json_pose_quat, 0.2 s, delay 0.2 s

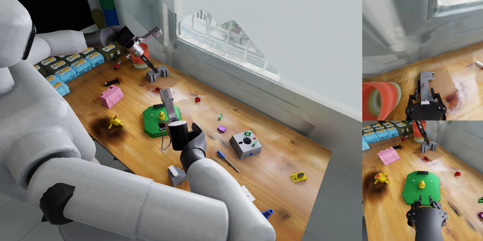R 383 -51 82, 39 66 -65, 86 -50 0, 26. L 609 302 63, 49 -11 -87, -22 -98 0, 49. Camera 49 -447 735, 45 43 -78, 69 -73 0
{"right": {"position": [0.383, -0.051, 0.082], "rotation": [0.209, -0.786, -0.452, -0.366], "gripper": 0.026}, "left": {"position": [0.609, 0.302, 0.063], "rotation": [0.030, 0.960, -0.106, 0.257], "gripper": 0.049}}

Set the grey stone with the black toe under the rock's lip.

{"right": {"rotation": [0.210, -0.786, -0.453, -0.365], "gripper": 0.027}, "left": {"position": [0.615, 0.300, 0.053], "rotation": [0.030, 0.960, -0.107, 0.257], "gripper": 0.050}}
